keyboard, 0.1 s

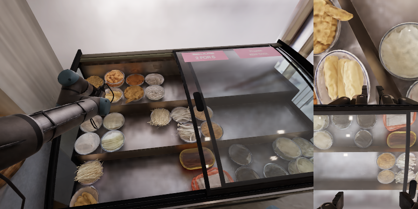R 492 307 298, -4 88 47, -99 1 -10, 87. L -324 667 641, 17 90 41, -35 44 -82, 17. Camera 923, 0 74 68, 100 0 0

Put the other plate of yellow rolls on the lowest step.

L> f3 w1
